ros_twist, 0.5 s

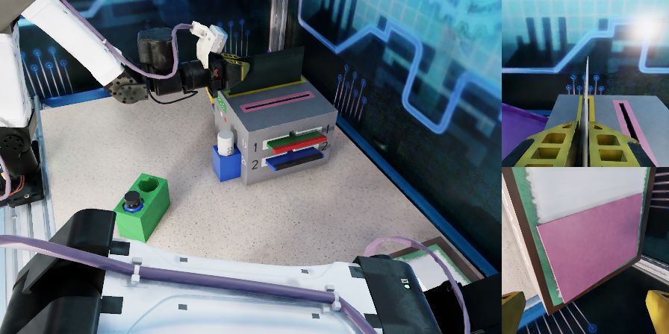R 474 -439 161, 58 -7 -81, 81 -7 58, 91. L 488 225 212, 100 -1 0, -1 -100 1, 5. Camera 160 -514 658, 32 67 -67, 91 -41 3

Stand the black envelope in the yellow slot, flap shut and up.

right_twist: {linear: {x: 0.003, y: 0.006, z: -0.096}, angular: {x: 0.00, y: 0.00, z: 0.00}}
right_gripper: {position: 0.092}
left_twist: {linear: {x: -0.001, y: 0.000, z: -0.001}, angular: {x: 0.01, y: 0.00, z: 0.00}}
left_gripper: {position: 0.022}
